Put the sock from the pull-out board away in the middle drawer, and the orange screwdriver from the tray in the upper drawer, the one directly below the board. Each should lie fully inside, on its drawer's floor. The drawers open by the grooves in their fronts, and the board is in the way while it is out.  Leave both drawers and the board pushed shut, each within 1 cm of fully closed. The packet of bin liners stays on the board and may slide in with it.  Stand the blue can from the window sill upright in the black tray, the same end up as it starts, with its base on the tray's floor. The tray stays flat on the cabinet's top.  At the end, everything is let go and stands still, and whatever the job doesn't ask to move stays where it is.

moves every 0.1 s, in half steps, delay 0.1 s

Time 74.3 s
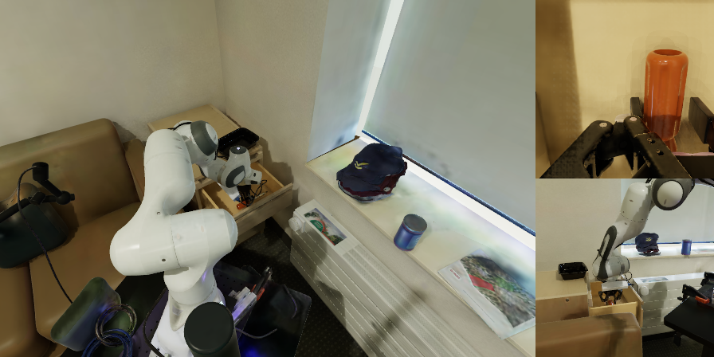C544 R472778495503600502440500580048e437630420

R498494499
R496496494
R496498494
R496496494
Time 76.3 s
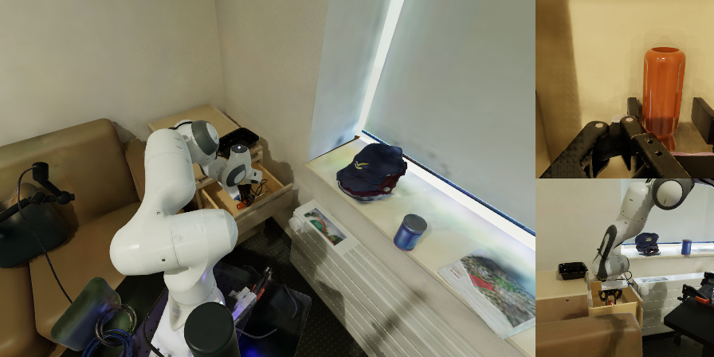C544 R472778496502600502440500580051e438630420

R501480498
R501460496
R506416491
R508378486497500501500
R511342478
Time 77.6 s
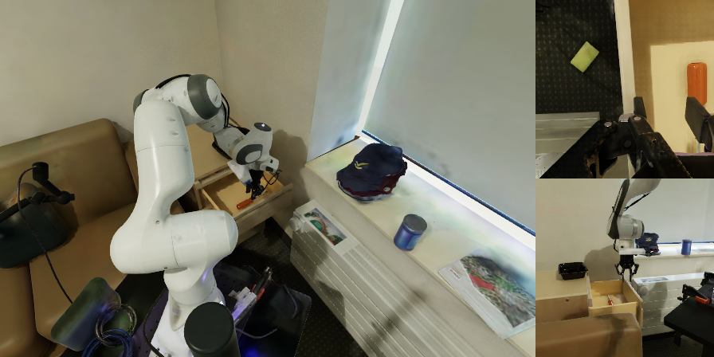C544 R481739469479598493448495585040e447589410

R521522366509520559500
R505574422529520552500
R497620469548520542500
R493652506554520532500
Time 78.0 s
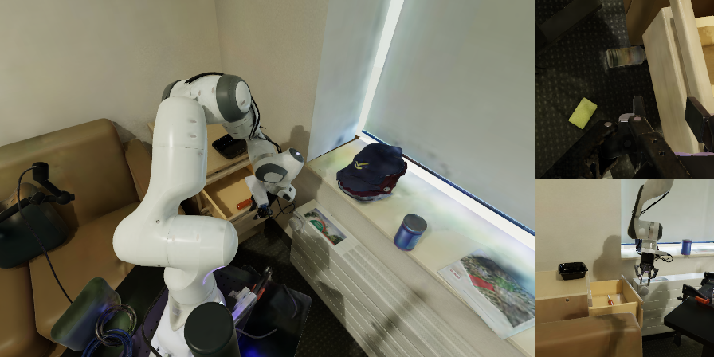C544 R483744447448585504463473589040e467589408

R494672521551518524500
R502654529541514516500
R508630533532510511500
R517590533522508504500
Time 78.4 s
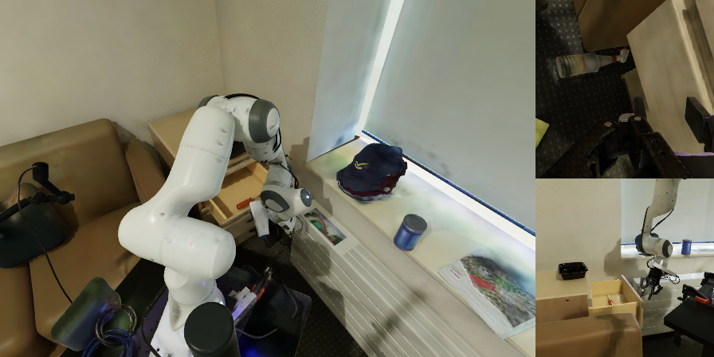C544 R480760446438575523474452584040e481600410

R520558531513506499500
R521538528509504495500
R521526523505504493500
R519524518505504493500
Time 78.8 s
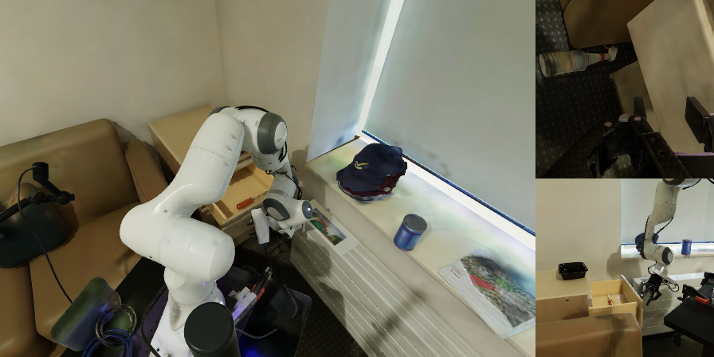C544 R479766448436572528476447581040e485608411

R519526512502504494500
R517528505502502494500
R515526500
R512520496
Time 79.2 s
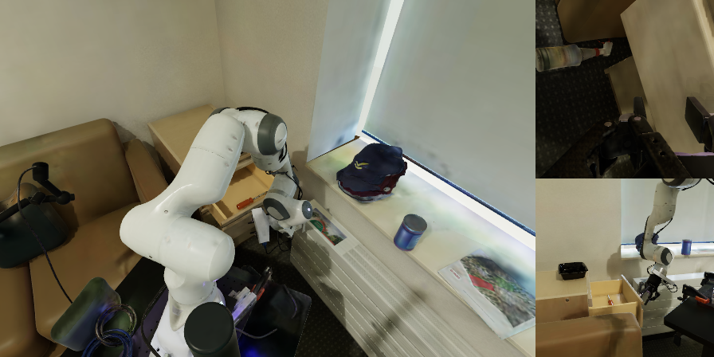C544 R480768450437572531477445580040e485609411

R510512497
R506502500
R502496501
R500494500
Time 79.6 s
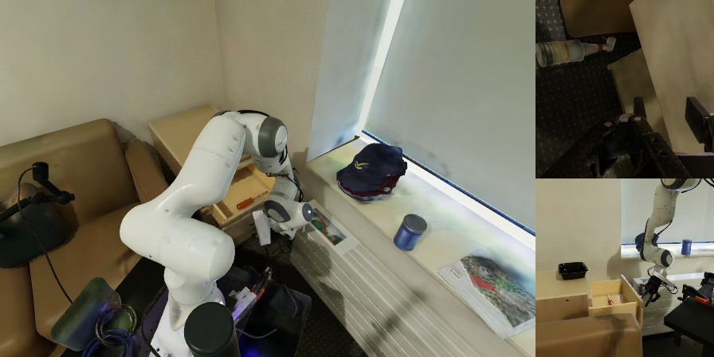C544 R482770450438572531476445580040e486612412

R498494499
R496494499
R496494499
R496494499
R499494497
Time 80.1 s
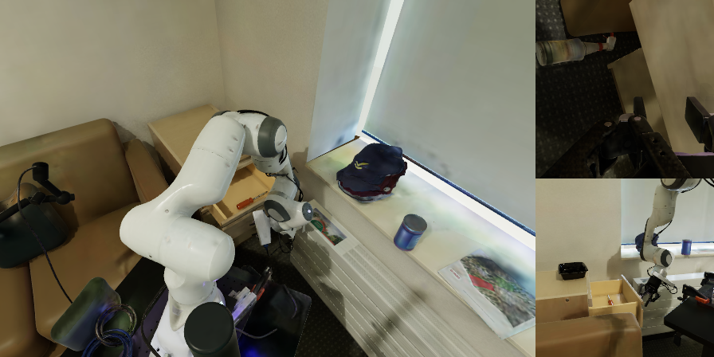C544 R482770450438573531476446580040e485612412

R499494497
R499494497
R493494508
R485494516
R477496525
R472496532
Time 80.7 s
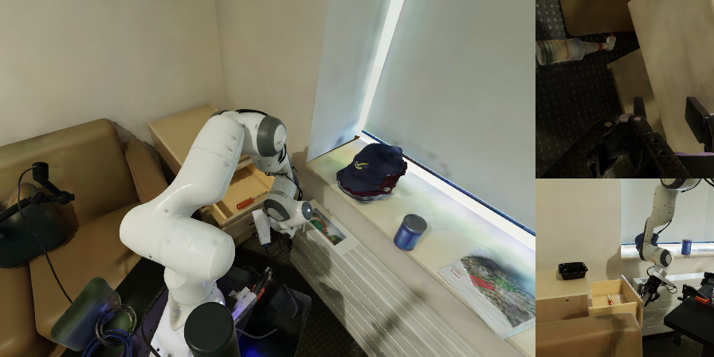C544 R481770451439573530475445580040e484611412

R471498536
R471500540
R469502546
R467502551
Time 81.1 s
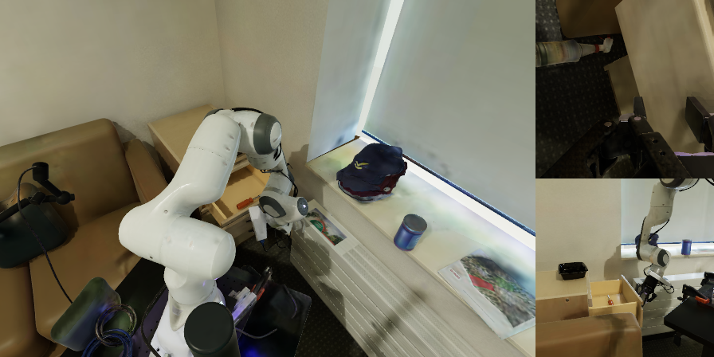C544 R478769455439573530474446580040e481611413

R448502576
R433500598
R420500617
R411500628502504505500
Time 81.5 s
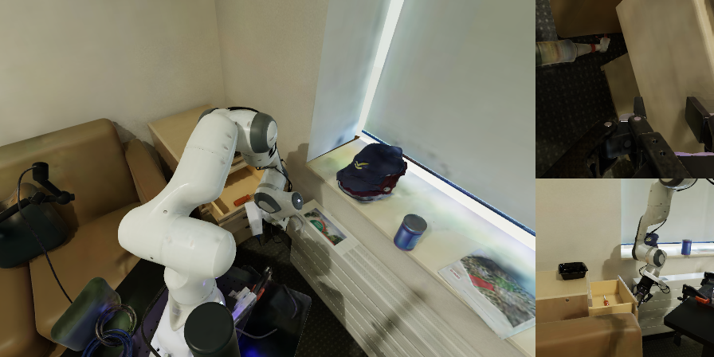C544 R473769461440574529474447581040e478611415

R407504633502504505500
R407506631502504505500
R411510628502504505500
R414512625500504504500
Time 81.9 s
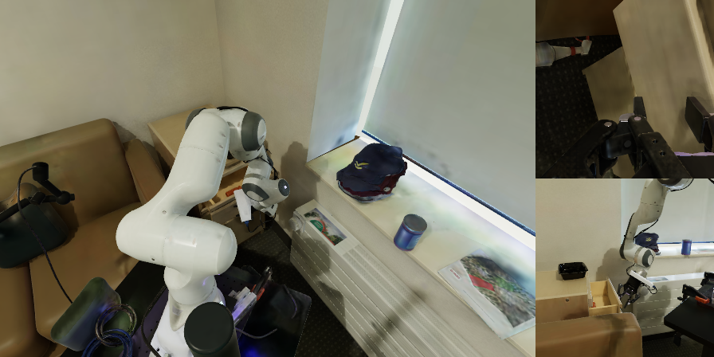C544 R461767477440574529473447581040e470612417

R426514611500504504500
R438516596500504504500
R451516580502502505500
R462516564500502504500
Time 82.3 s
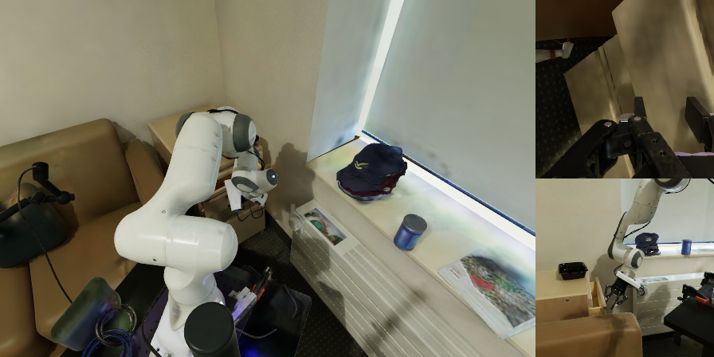C544 R451767490440574530474447581040e464616419

R469516557
R471516553
R477516547
R479514543
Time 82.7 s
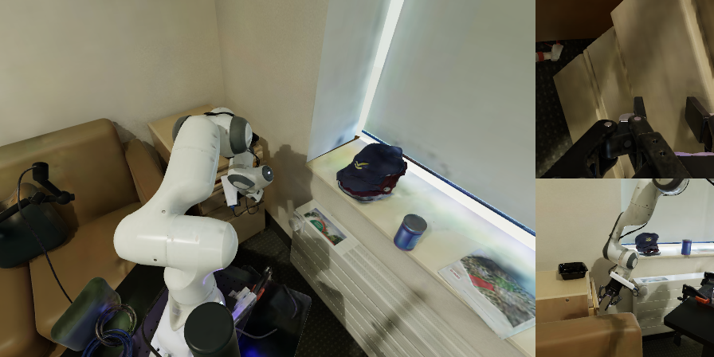C544 R446767497440574530475446581040e461619420

R483514538
R483514536
R488514530
R492514525
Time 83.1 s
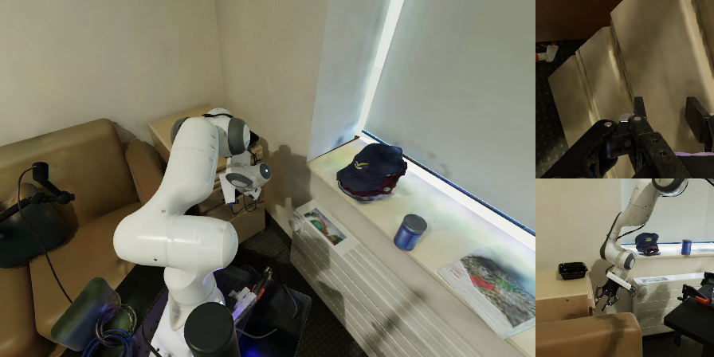C544 R444767499440574530475446581040e459620420

R494514521
R497514518
R495514517
R496514516
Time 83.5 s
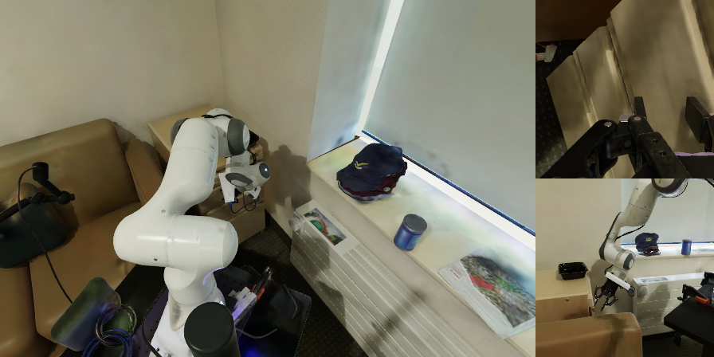C544 R444767501440574530475447581040e459621421

R497512512
R500508506
R501504503
hold
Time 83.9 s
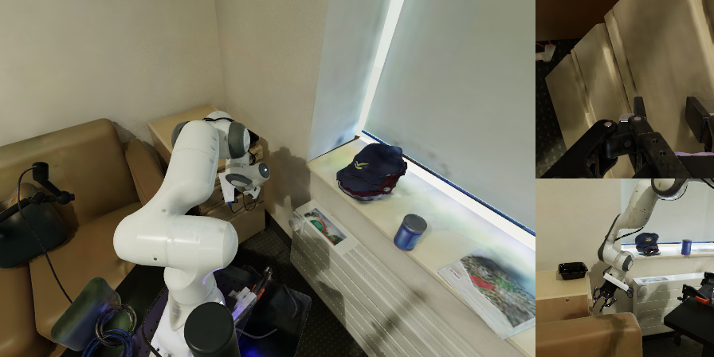C544 R443769502439574530475447581040e459624421

R500496500
R500494500
R500494500
R500494500
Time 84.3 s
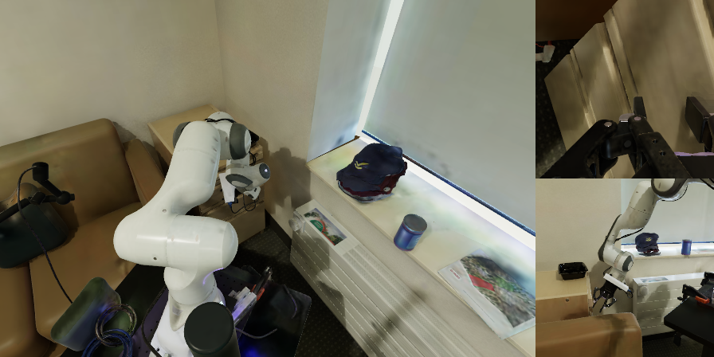C544 R443769502439573530476447581040e460624421

R500494500
R500494500
R500494500
R500494500
R510486487
R522478472
R545458440502500501540
R565442405502500501540
R586418381500500500540
R597396368500502500536
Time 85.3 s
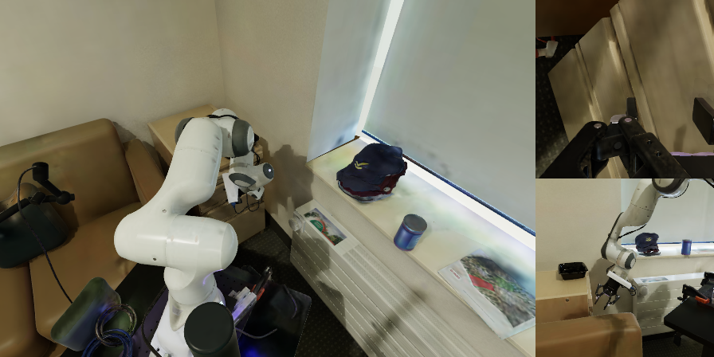C544 R449766498440574531476446581057e463618420

R599378365500504500528
R597368364499504497519
R593366363499504497510
R589366361499502497500
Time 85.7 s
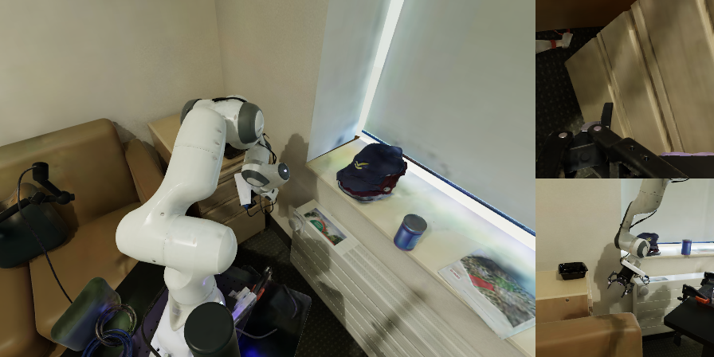C544 R466752485443575533477446581088e470602414

R586368360499502497500
R585370361
R584372363501502498500
R584372368501504498500
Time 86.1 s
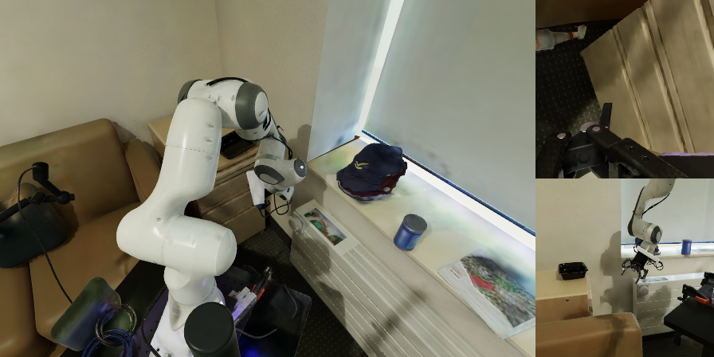C544 R482736470446577534477448582089e473585405

R584372370
R580372373503504499500
R581374377
R579376381502506501500
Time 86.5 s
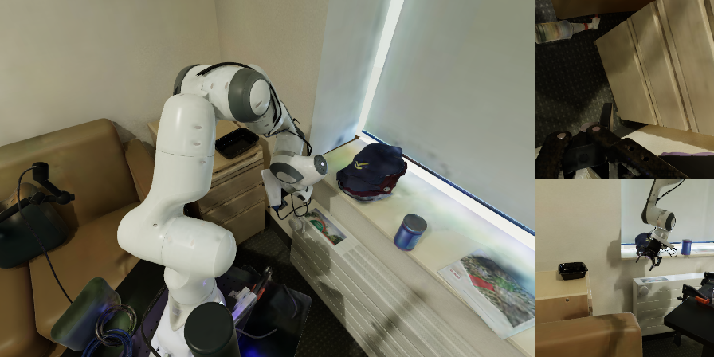C544 R501718452450579534475449582089e475570391

R584380385502508501500
R589386389502508501500
R593394395502508501500
R600402400501508503500
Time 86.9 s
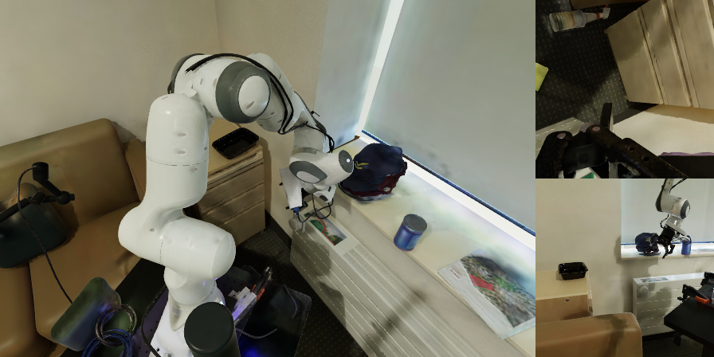C544 R518702438453581536475449583089e477562378

R608412405498510493500
R616422413495510485500
R625430423491508475500
R629438428487508467500
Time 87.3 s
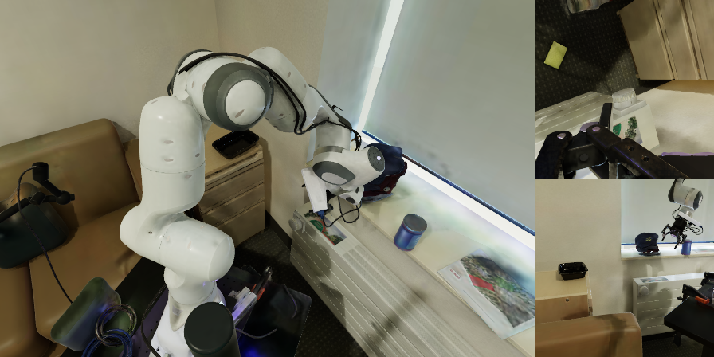C544 R538691424462585535474453585089e477558369

R640448435485508462500
R643458436484508459500
R648468440484508459500
R652478442484508459500
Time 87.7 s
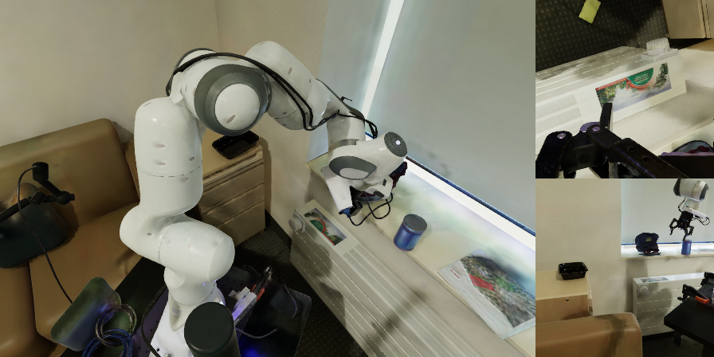C544 R562683415483594530468466589089e478556366

R656486443482508458500
R663494442480508458500
R667500441479506460500
R672504439478506459500
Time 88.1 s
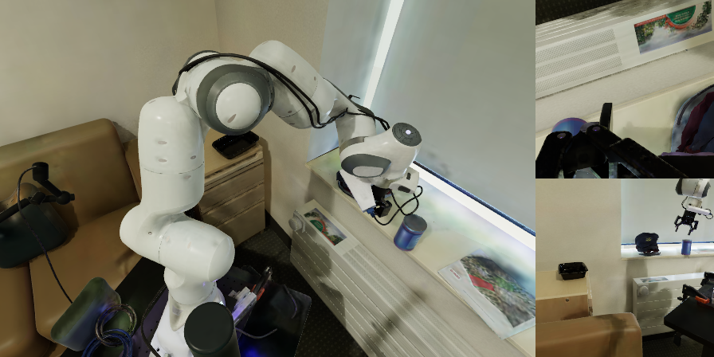C544 R585679408507597524467479592089e480559369

R668506439479504461500
R661506441479502461500
R629506452484502470500
R600508464487500478500
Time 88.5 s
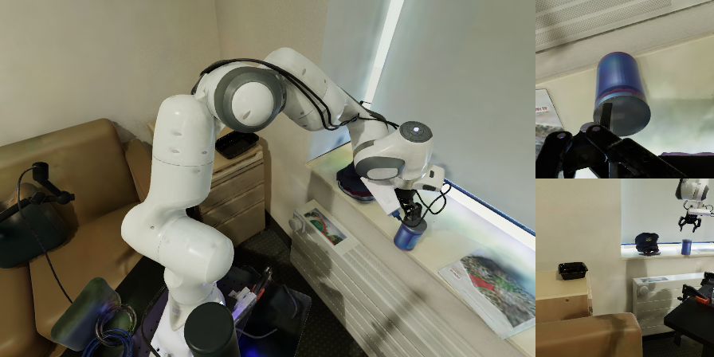C544 R608678401527595514467495594089e486564375

R561508477493500486500
R536508486497498492500
R519506490
R510504491
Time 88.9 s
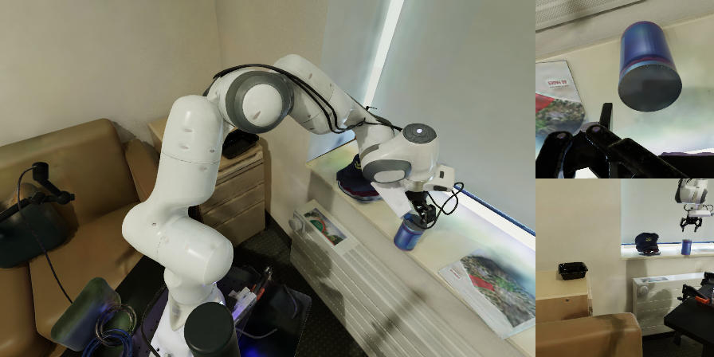C544 R614678399532594511468500595089e489568379

R508504490
R506504490
R506504490
R504504491
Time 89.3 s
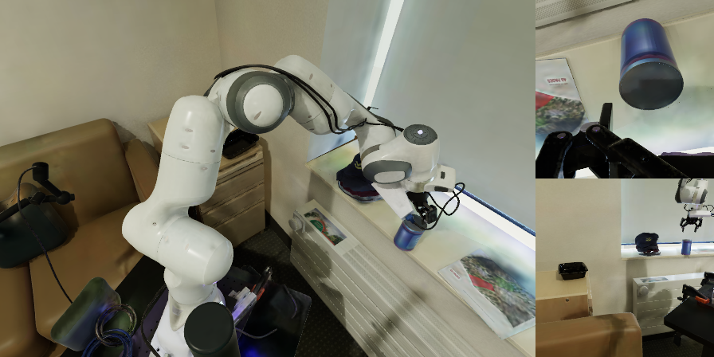C544 R615678399532594512467499594089e489568379

R501502496
hold
hold
hold
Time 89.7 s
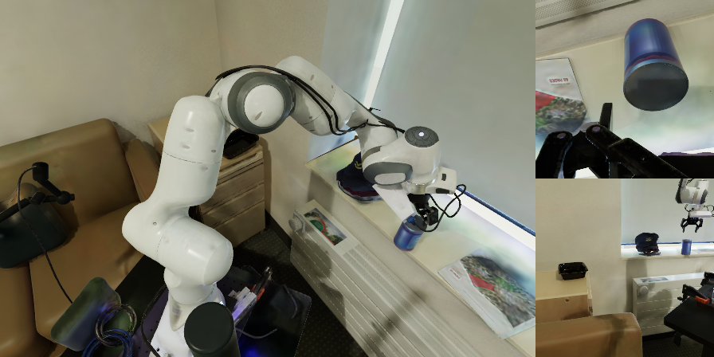C544 R616679398532594512466500594089e490569379

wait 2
R503514503
R509530506
R515550506
R522566509
R529574509
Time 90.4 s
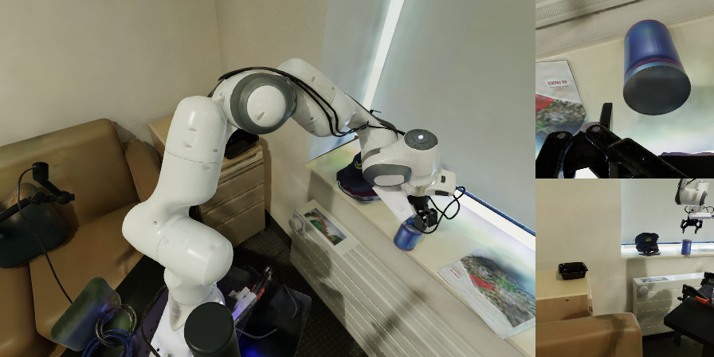C544 R616682398532594512467500594089e491571381

R531574508
R533570509
R533566509
R531558510
